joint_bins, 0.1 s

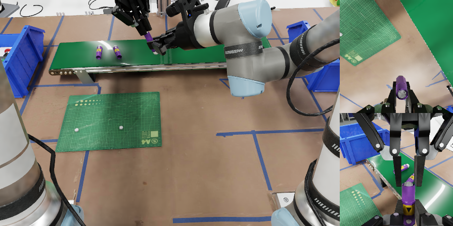R joints 103 -73 130 -200 -54 -25, 495 39 202, 49 71 -50, 82 -57 1, 18. L joints -97 -107 -87 -91 64 -58, 509 60 238, -28 -41 -87, 82 -57 0, 19. Camera -131 18 631, 65 -2 -76, -5 -100 -1

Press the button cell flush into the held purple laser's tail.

128 128 128 128 128 128 0 128 128 129 127 128 129 72
